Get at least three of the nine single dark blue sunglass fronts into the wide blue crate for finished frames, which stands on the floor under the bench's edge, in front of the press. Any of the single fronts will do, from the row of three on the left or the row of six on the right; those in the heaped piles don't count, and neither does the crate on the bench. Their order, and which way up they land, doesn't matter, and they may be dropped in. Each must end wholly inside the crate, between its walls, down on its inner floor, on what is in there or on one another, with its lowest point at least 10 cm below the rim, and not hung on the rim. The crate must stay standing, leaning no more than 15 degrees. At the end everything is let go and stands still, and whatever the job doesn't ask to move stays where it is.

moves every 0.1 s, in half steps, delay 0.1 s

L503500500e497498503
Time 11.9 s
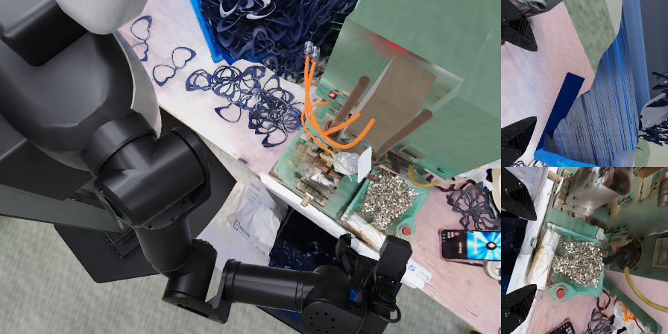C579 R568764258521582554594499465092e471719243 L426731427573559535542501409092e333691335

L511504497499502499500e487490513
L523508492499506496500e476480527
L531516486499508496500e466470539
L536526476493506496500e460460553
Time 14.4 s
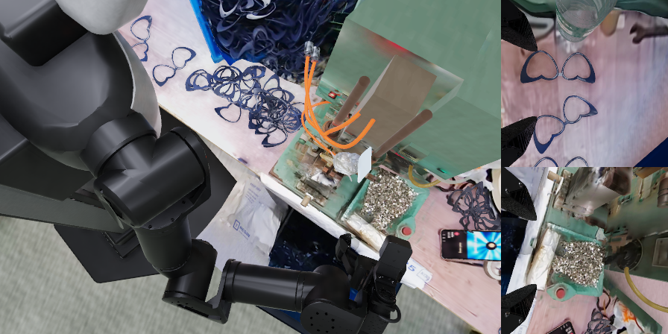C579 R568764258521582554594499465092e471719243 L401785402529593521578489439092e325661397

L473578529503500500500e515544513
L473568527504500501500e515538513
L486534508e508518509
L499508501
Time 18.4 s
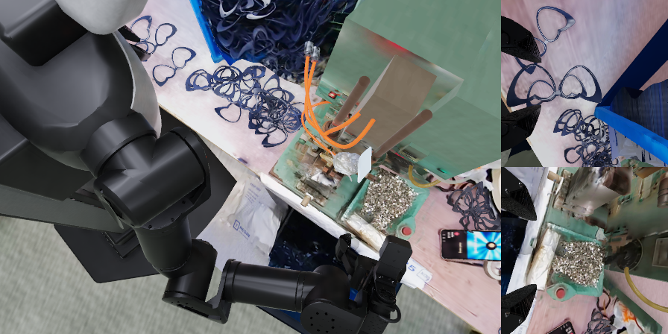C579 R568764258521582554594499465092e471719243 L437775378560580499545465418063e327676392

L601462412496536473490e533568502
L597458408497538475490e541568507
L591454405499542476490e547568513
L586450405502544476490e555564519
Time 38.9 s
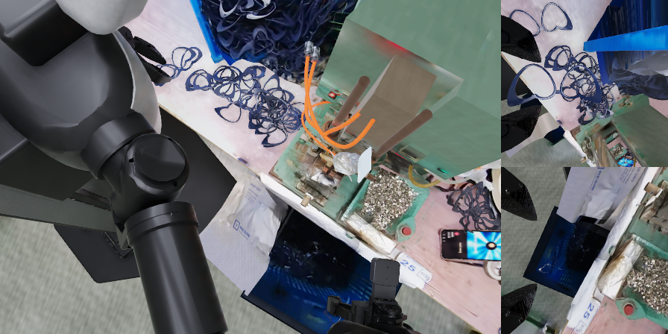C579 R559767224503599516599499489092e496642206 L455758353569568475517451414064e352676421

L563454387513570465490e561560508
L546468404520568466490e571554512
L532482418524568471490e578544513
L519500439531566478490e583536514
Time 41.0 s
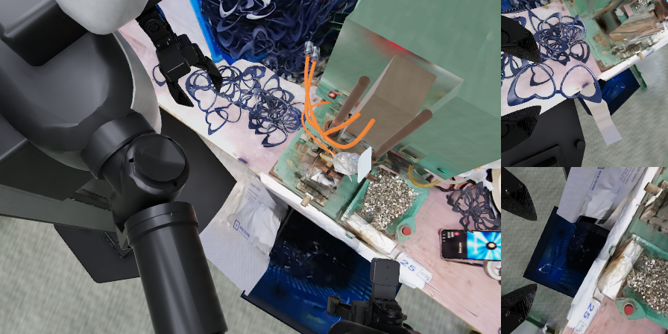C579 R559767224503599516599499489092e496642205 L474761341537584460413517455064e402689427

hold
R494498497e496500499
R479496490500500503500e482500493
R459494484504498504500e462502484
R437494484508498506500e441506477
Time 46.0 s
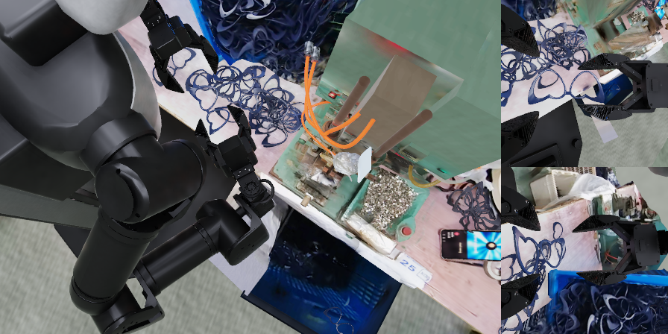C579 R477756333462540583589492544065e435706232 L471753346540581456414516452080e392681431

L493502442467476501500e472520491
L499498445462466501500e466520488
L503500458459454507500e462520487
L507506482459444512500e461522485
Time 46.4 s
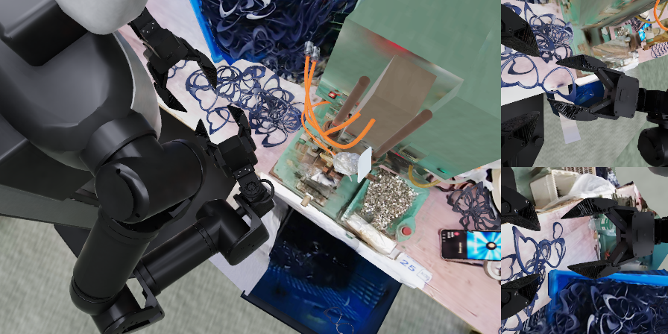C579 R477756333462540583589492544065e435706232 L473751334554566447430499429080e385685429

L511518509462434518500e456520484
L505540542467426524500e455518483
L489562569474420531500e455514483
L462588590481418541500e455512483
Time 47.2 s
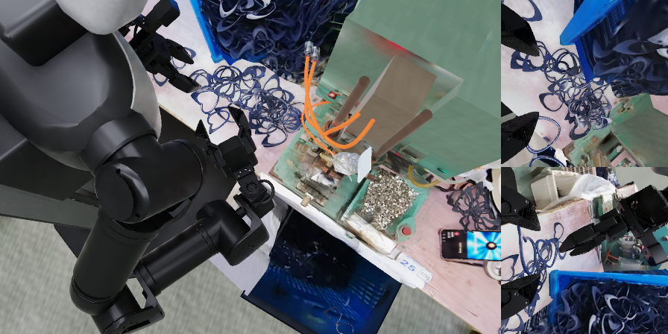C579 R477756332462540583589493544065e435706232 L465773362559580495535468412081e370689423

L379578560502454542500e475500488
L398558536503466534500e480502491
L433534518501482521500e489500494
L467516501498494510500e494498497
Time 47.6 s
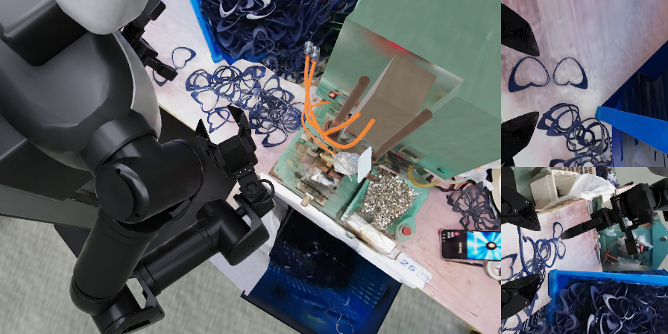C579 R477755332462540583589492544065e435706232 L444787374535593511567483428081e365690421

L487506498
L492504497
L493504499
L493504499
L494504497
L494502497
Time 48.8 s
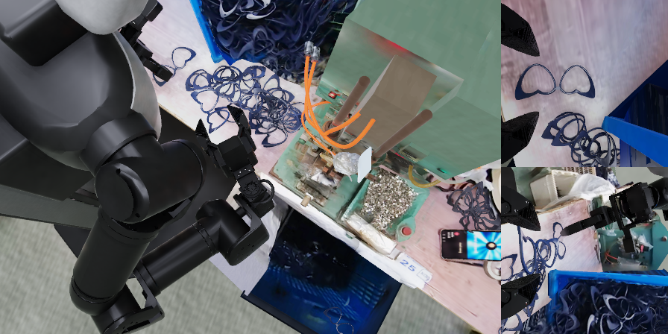C579 R477756332462541583590493544065e435704229 L441788374532594511569485429081e365690421

R524560396473514510490e510458445
R535582339462518512490e519434422
R547588291452522511490e529412410
R565578255445526509490e542390403
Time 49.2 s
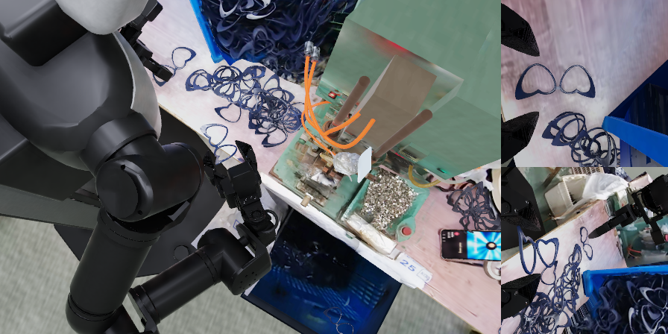C579 R483768309468554578594506534065e438695220 L441788374532594511569485429081e365690421

R580556231439526506490e560374407
R602528224438524499490e577364419
R624498238439520492490e595362437
R644474269442516490490e611370459
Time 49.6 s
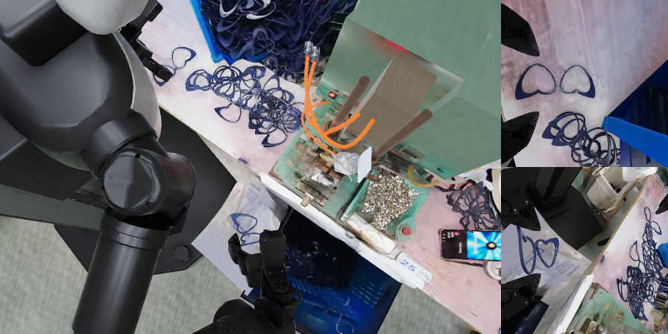C579 R505777250482584550598517507065e454668202 L441788374532594511569485429081e365690421

R656458316449510485490e620386480
R661456370458504483490e624406498
R656462419468502484490e623430514
R642474462476500487490e614452525
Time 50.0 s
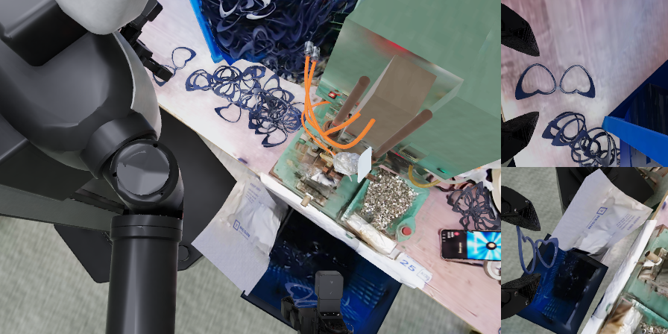C579 R538769222495597524600506498065e477649200 L441788374532594511569485429081e365690421

R620486491483500489490e599470529
R592498511490500490490e578486528
R565504515493500493490e555494522
R535504510e534498514
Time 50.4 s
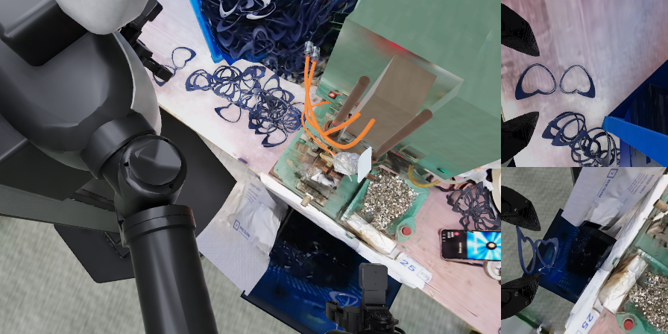C579 R558768223502599515600498497065e493644204 L441788374532594511569485429081e365690421

R514502506e514500506
R504500499
hold
hold
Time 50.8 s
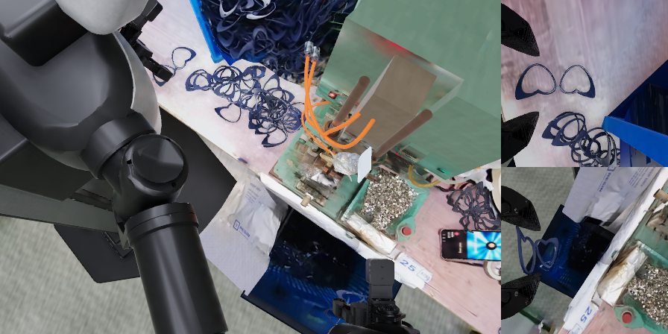C579 R559768223502599514600498497065e496644205 L441788374532594511569485429081e365690421

hold
R503496500500500500527
R501494501500500500527
R501496501500500500523
R500498500500500500511
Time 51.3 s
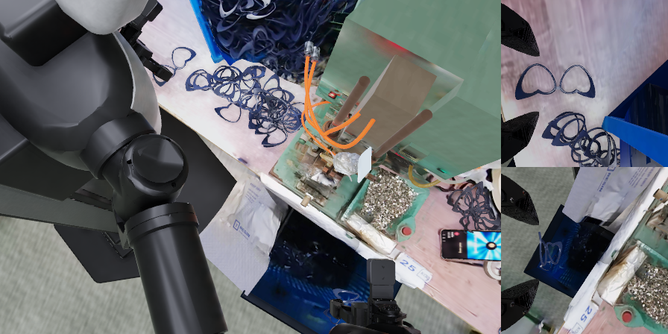C579 R559768223502599514600498497089e496643205 L441788374532594511569485429081e365690421

hold
hold
hold
hold
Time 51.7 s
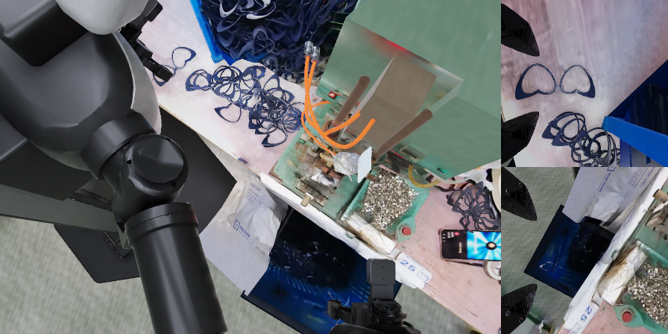C579 R559768223502599514600498497092e496643205 L441788374532594511569485429081e365690421

L500518500e504508496
L501550499e511524489
L501560496e514530486
L499534496e509518492
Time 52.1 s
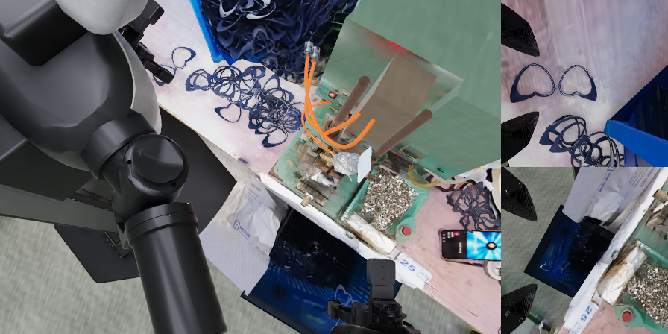C579 R559768223502599514600498497092e496643205 L441794374532594511569485429081e365692420

L500508497
hold
hold
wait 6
L501500501500498500469
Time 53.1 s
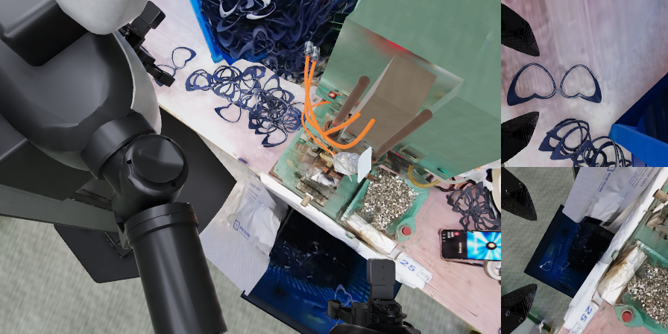C579 R559768223502599514600498497092e496643205 L441796374532594511569485429081e366693419

L501500501500498500469
L500502500500500500476
L499502501500500500487
L499502501500500500487
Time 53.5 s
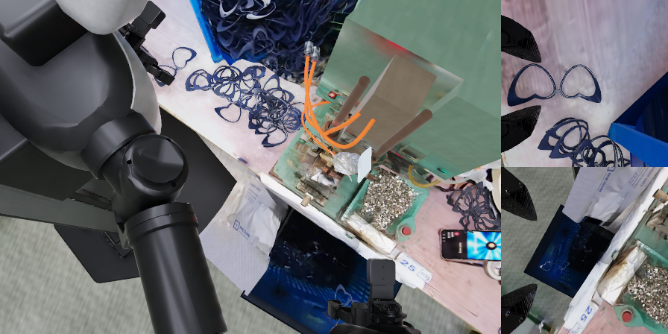C579 R559768223502599514600498497092e496643205 L441796374532594511569484430064e366693419

L499502501500500500487
L497482500500502500490
L499462499500504500490
L506446492500520500490
L511442486500534500490
L516438487501538499490
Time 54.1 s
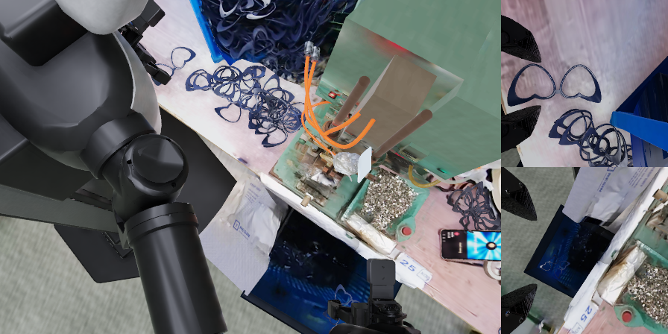C579 R559768223502599514600498497092e496643205 L441789372532594507562485423064e365689421

L516438487501538499490
L517438486500538497490
L521436490501538496490
L518458499501522496490
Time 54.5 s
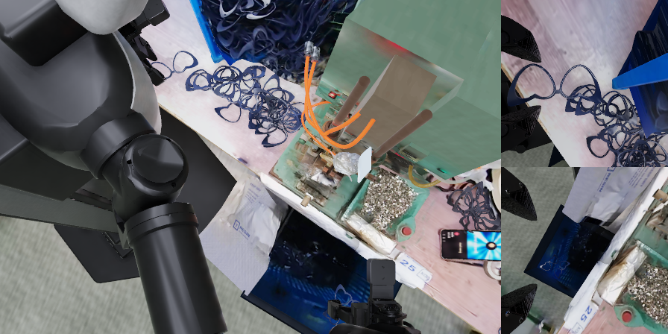C579 R559768223502599514600498497092e496643205 L442778367532595497537485408064e366683426

L516482504501504496490
L504496504
L504496504
L504496504
L504496504
L504498501
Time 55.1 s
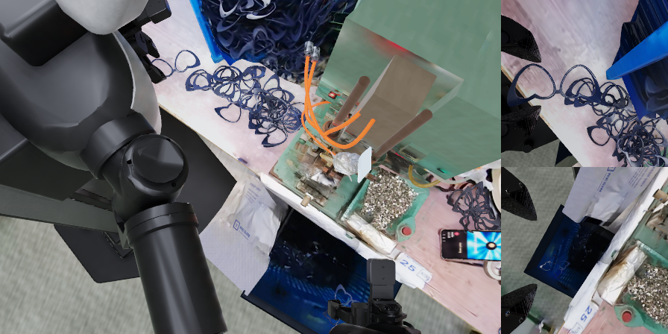C579 R559768223502599514600498497092e496643205 L443774367533594496532485406064e367681427

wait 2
L511496494500504497490e504500501
L534486478499516487490e514504503
L563474455497534475490e528508506
L578462434496548467490e542512509
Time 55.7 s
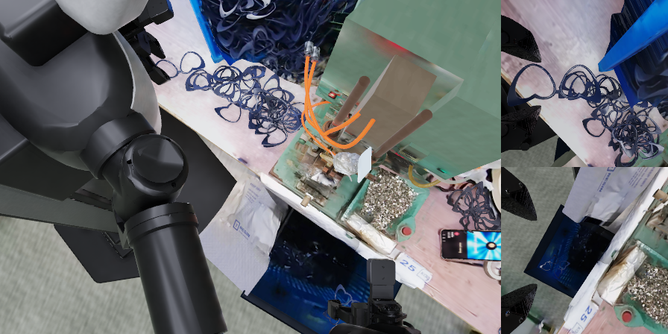C579 R559768223502599514600498497092e496643205 L449772364539592492523482404064e370681427

L579456417497560466490e556512509
L572456410502570465490e568512509
L557460413507576465490e575506511
L540470424514578472490e581500508
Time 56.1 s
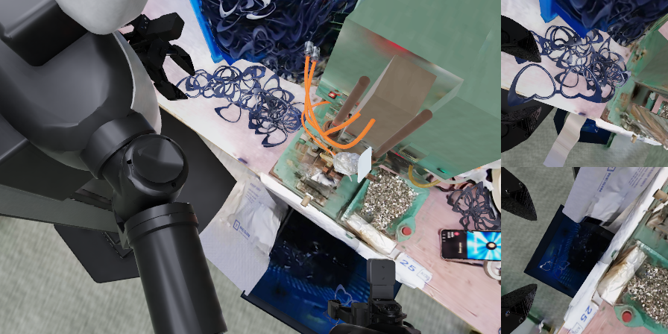C579 R559768223502599514600498497092e496643205 L467761345554578467466484407064e383683429

L526484444520576478490e585496506
L524492468526568480490e581488505
L517502492531560486490e576484504
L513506504531550492490e569482499
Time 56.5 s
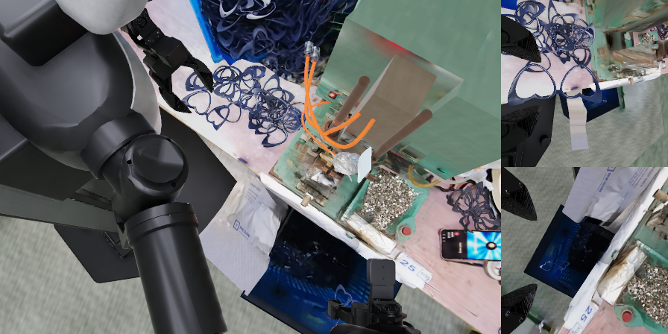C579 R559768223502599514600498497092e496643205 L471759338546577456427504431064e396682431

L514506517528538495490e558482499
L511506517523528497490e541484499
L506506514513516499490e524490499
L499506504506506500490e508494500
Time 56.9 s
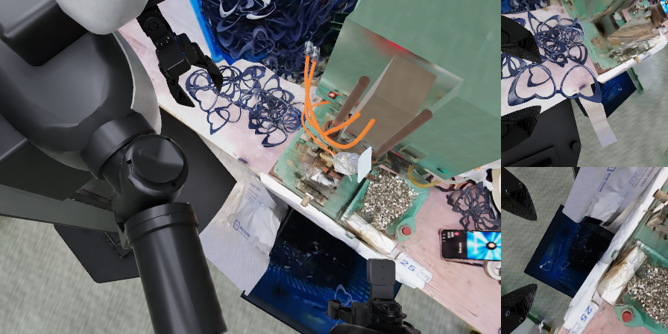C579 R559768223502599514600498497092e496643205 L475759341538583460413518455064e407679430

L493506501
L493506499
L494506500
L494506500
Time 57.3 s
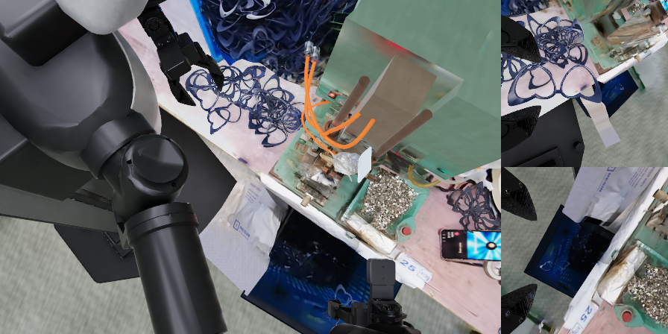C579 R559768223502599514600498497092e496643205 L475760341538583460413519455064e408678430

L494506500
L497504500
hold
R494498497e494500497
R476496490501500501500e479500490
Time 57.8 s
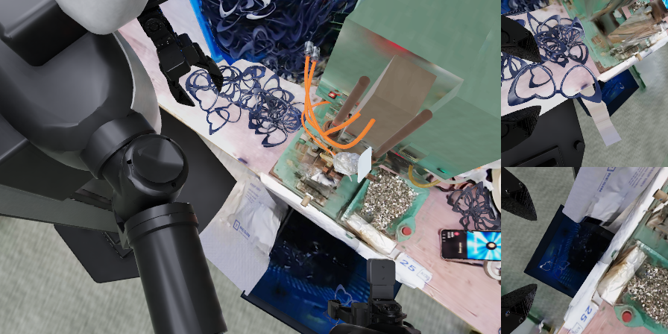C579 R559767223502599514600498497092e495643205 L474760341538584460412518455064e408678430

R446498483504500507500e456502481
R417502484508500509500e434510475
R394510498514500511500e414520472
R367522521520500514500e397538475
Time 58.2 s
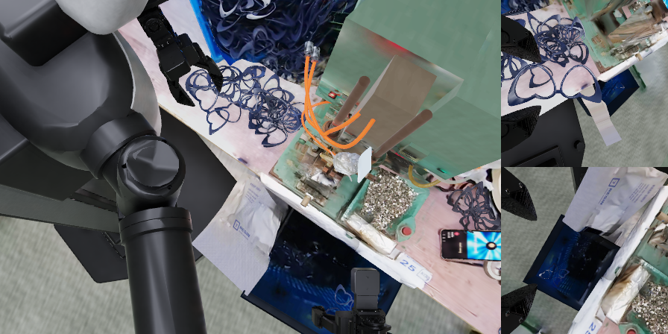C579 R543767220496598519600504498092e482647201 L474760341538584460412518455064e408678430

R351534562530498516500e384560482
R339542610538496519500e377584495
R341544661547492516500e380606512
R354536714554486512500e385624531
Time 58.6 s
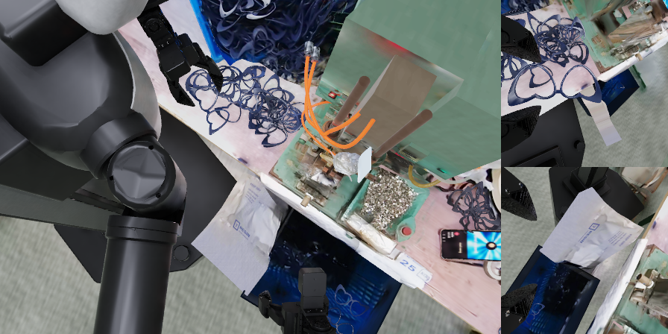C579 R511775238483589541599517505092e459661201 L474760341538584460412518455064e408678430

R370516750559482509500e398636553
R393486776564478502500e414638573
R414456778564476496500e434632587
R431430764561476494500e451620596
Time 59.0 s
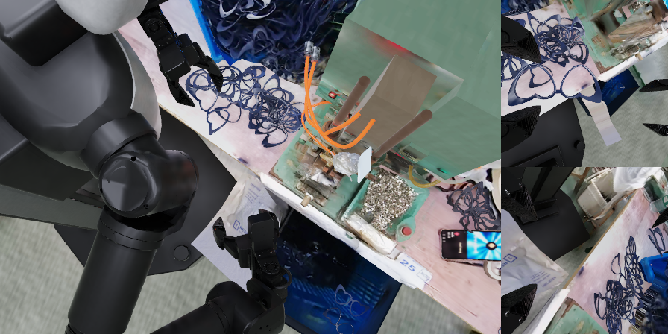C579 R487774290471565570595513527092e441686213 L474760341538584460412518455064e408678430

R450416731554476489500e469602594
R463414688544478488500e482580585
R475424637534484489500e489556566
R484450580521490493500e495532541
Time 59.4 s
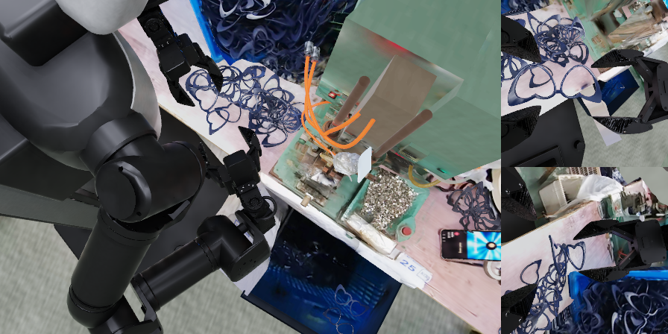C579 R478758328463543583590495543092e435703228 L474760341538584460412518455064e408678430

R494480531509496497500e498512516
R499496507
hold
hold
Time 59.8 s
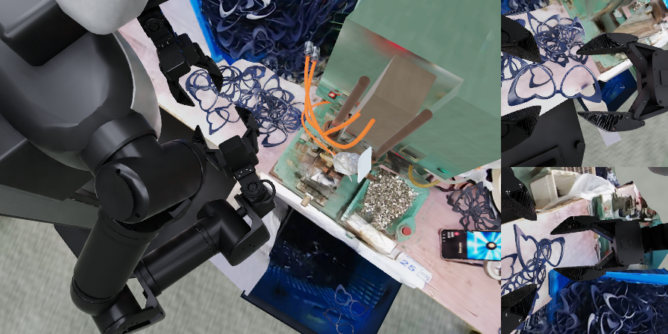C579 R477755332462540583589493544092e435706232 L474760341538584460412518455064e408678430

hold
R496500499500500500460
R494500497500500500460
R494500497500500500463e514488475
R497502500500500500480e516490476
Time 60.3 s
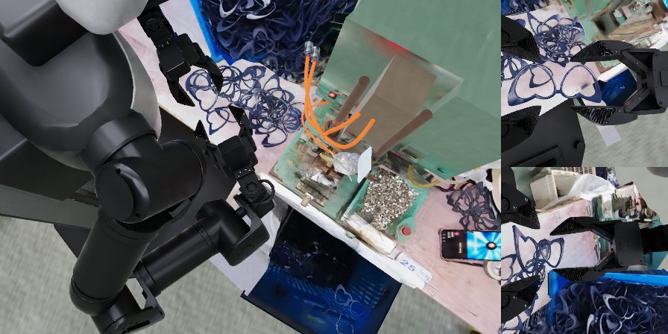C579 R477755332462540583589492544068e435705231 L474760341538584460412518455064e408678430

R496500499499500501485
R499500499499500501485
R499500499500500500485 L493488513500500500517
L486478528501500499517
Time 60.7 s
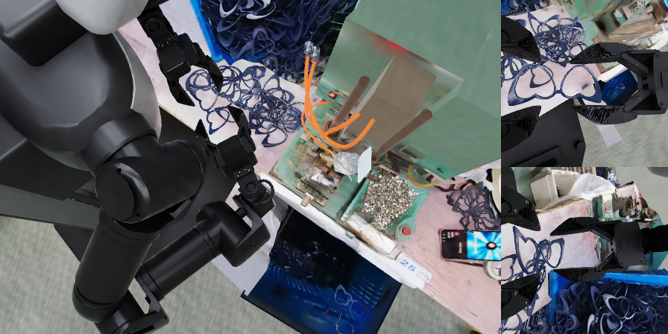C579 R476755333462540584589492544065e436704229 L474760342538584460412518455066e407677431

R500504497 L483470542504500496513
L480468545506500497506
L487480530
L497494511
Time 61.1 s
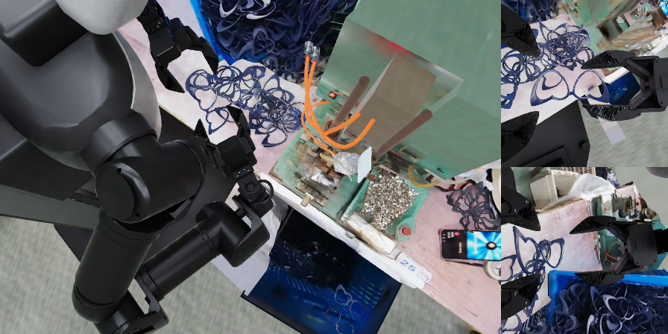C579 R476755332462540583589492544065e436704229 L471754349539584462413520456080e401672434

hold
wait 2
R504508487497502503490e501496493
R513532451489506506490e506480475
R524560398474514508490e509456449
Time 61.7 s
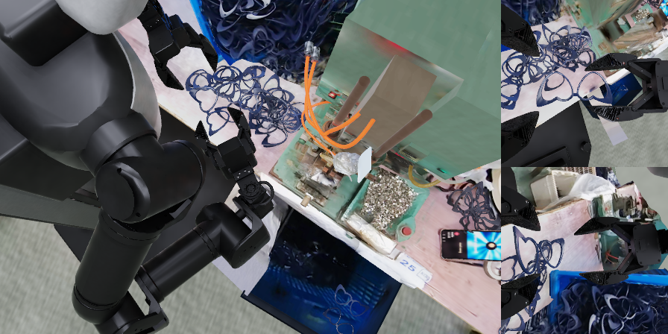C579 R478758328463542583590495542065e437701225 L471754350539584463413521456080e400671434

R537580343460520511490e515432429
R549586295450522512490e528410417
R566576259445526509490e543390413
R582556235441526505490e557374416
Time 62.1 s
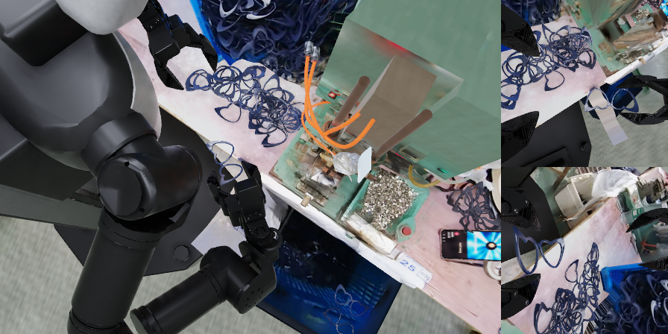C579 R487772297471561573595511528065e442688213 L471754350539584463413521456080e400671434

R600528228438524499490e574366427
R623498242439520492490e591366444
R641474275445516490490e606374466
R652460318451510487490e618388486
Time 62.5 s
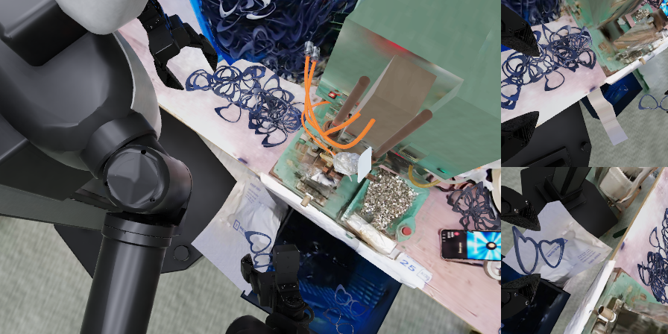C579 R510776245484587546599515505065e458663200 L471754350539584463413521456080e400671434

R657458369459506484490e620408503
R651464419468504484490e617432517
R635474457476502487490e606454525
R613486490483500489490e593472529
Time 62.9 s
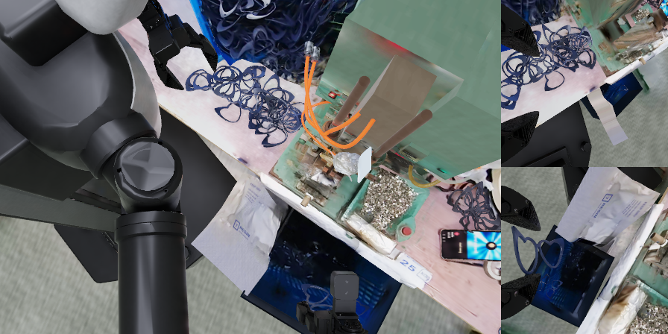C579 R542769221497598521600504497065e481646200 L471754350539584463413521456080e400671434

R589498505489500491490e575486528
R559504512494500494490e554496523
R532504507e530500513
R511502500e511500506
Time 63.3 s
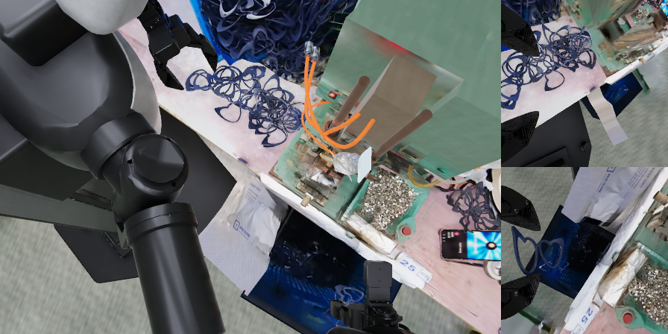C579 R558768223503599515600498497065e495643205 L471754350539584463413521456080e400671434

hold
hold
hold
hold
R500500500500500500527
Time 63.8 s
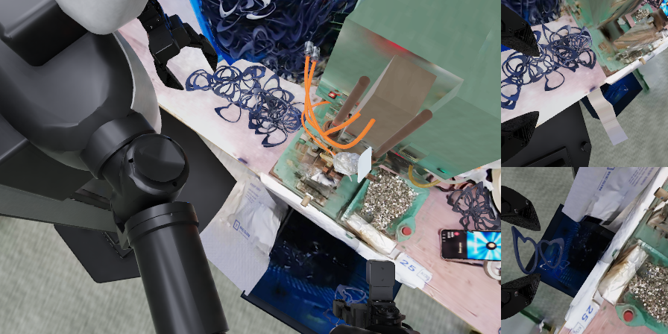C579 R559768223503599515600498497065e496643206 L471754350539584463413521456080e400671434

R500500500500500500527
R500500500500500500523
R500500500500500500510
hold
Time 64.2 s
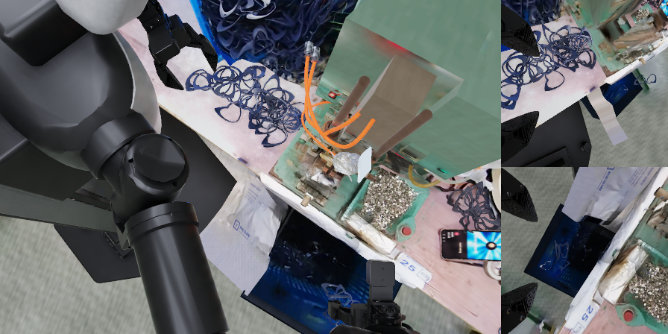C579 R559768223503599515600498496092e496643206 L471754350539584463413521456080e400671434

hold
hold
hold
hold
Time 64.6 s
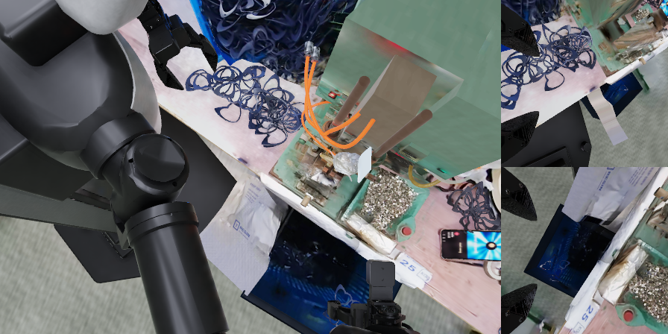C579 R559768223503599515600498496092e496643206 L471754350539584463413521456080e400671434

hold
hold
hold
hold
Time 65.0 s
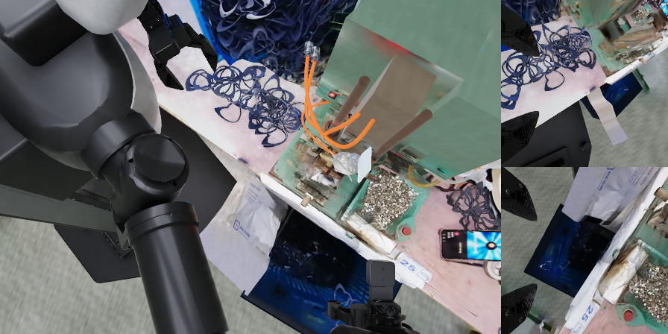C579 R559768223503599515600498496092e496643206 L471754350539584463413521456080e400671434

hold
hold
hold
hold
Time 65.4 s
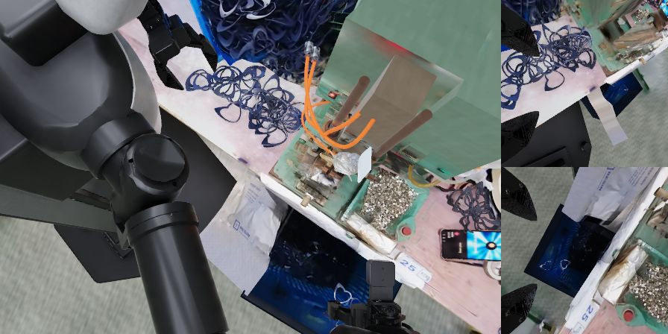C579 R559768223503599515600498496092e496643206 L471754350539584463413521456080e400671434

done
